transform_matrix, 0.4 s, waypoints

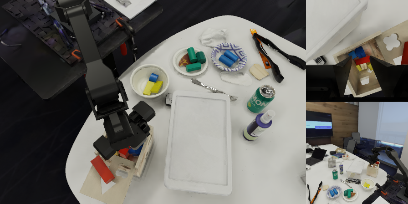R 517 -209 150, 28 7 -96, -6 -99 -9, 44. Camera 724 -342 845, -32 34 -88, 74 67 0
matrix: 0.959 -0.061 0.275 0.517 -0.082 -0.994 0.067 -0.209 0.270 -0.086 -0.959 0.150; gripper: 0.044

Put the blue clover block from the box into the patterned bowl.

matrix: 0.930 0.241 0.278 0.519 0.220 -0.970 0.104 -0.207 0.295 -0.035 -0.955 0.118; gripper: 0.045
